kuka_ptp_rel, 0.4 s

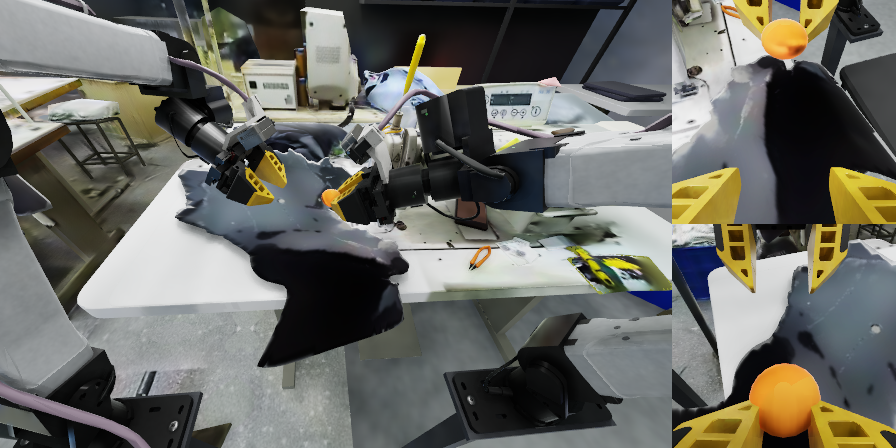R joints 31 67 39 -2 -34 -19, 246 -31 189, 32 85 -42, 94 -35 0, 20. L joints -14 107 91 -82 55 98, 284 79 190, -27 -77 -58, -95 32 2, 45. Camera -74 2 428, 74 -7 -67, -7 -100 2

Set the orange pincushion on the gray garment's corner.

R: PTP_REL {A1 2.84, A2 6.46, A3 2.91, A4 3.50, A5 -0.30, A6 0.78}
R: GRIP(15.7)
L: PTP_REL {A1 0.05, A2 0.01, A3 0.09, A4 -0.19, A5 -0.08, A6 0.03}
L: GRIP(43.9)
